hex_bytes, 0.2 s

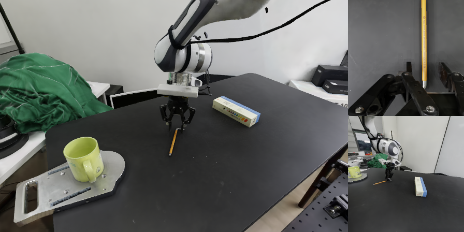R 17 447 572, -5 94 -35, -98 1 18, 44. Camera 471, 1 56 83, 100 -2 0

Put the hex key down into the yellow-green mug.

803802809800800800808
